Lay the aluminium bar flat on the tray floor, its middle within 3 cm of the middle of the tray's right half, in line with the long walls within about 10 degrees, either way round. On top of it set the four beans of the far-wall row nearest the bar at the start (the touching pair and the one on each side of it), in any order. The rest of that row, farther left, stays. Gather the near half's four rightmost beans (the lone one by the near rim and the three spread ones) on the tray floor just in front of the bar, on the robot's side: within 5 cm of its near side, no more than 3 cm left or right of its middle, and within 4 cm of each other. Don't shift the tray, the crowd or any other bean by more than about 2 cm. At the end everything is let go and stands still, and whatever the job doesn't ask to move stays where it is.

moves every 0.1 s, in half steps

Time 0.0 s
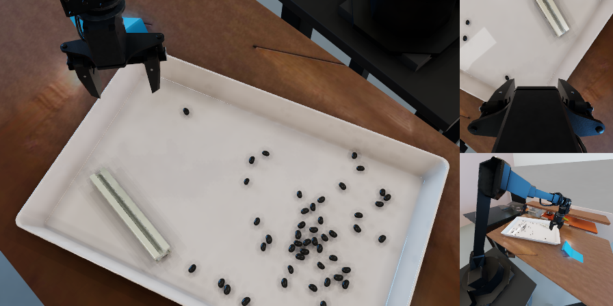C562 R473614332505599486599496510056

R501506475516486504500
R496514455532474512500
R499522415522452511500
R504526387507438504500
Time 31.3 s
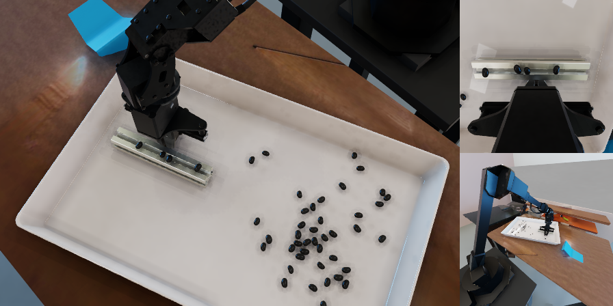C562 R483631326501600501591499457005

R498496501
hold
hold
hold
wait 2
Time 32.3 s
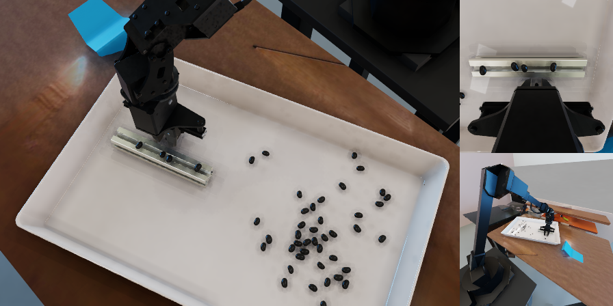C562 R483630326501600501590499457013

R509466518501486502512
R524464543500474500512
R527486551500476500506
R518508549499480502500
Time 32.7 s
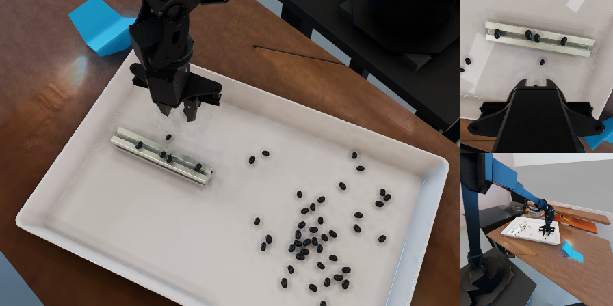C562 R487627333501600501596499474024

R511524532500490500500
R507530517
R502530506
R501524502
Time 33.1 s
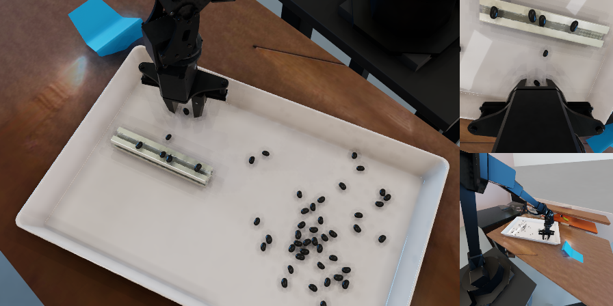C562 R488631336500600500597500476024

R501514502
R501506502
R501504502
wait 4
R501504502
hold
hold
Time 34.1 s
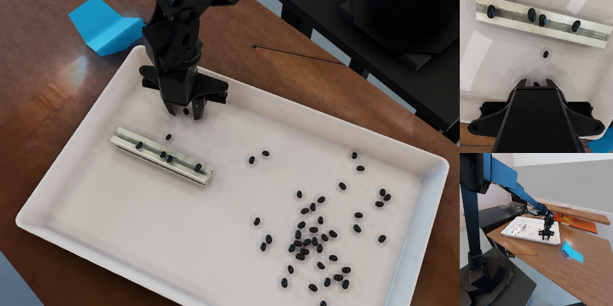C562 R488631336500600500597500476024

R501502502499500498481
R498502501500500500481
R501502502502500499493
hold
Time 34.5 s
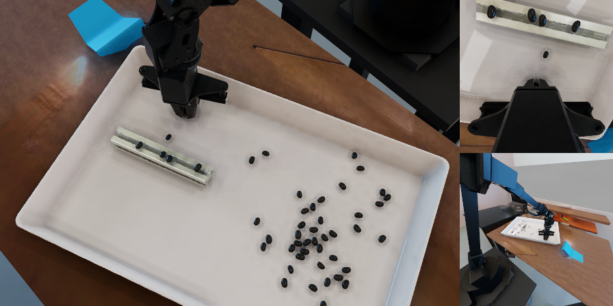C562 R488631336500600500597500476007

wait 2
R500480500
R498458499
R498462463498512501500
R503470429499526502500
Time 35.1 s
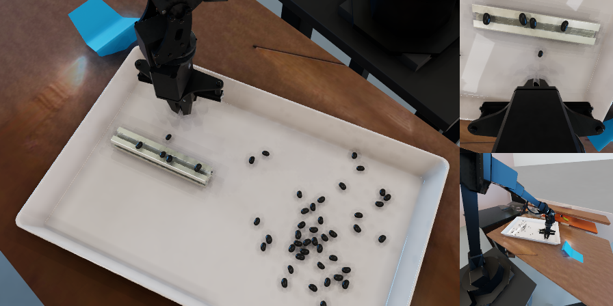C562 R487628334501600500594499466007

R501490423497524505500
R504510424497514505500
R505518457499506502500
R510516483500498500500
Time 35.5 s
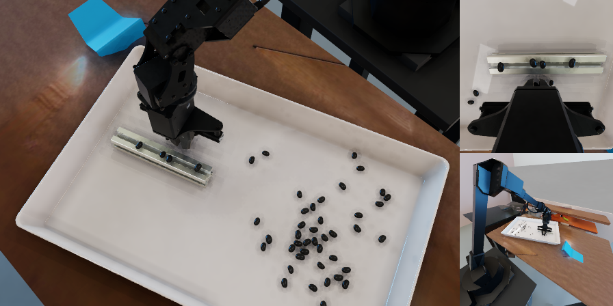C562 R487631325501600501590499456007

R506502490
R506494490
R504494491
R506494492
R506496492
R506494490
R504494493
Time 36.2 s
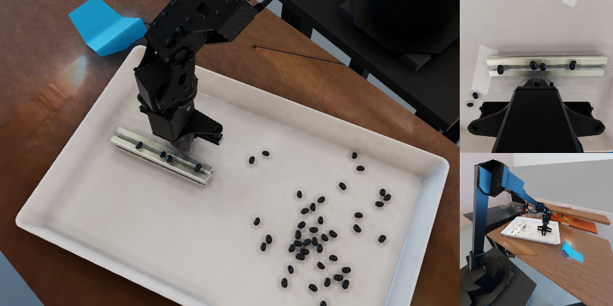C562 R488631324501600501590499456007

R503496495
R503498497
hold
hold
hold
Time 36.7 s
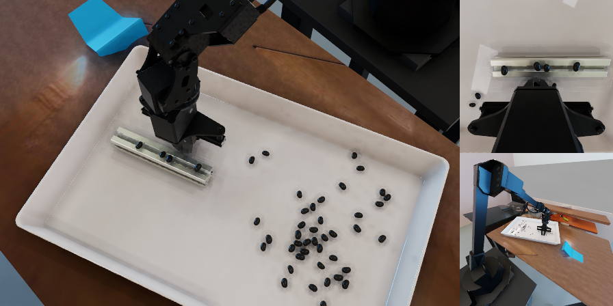C562 R488631324501600501590499456007

R501494502499500498508
R502488501499500498508
R500480500500500500505
R493468496
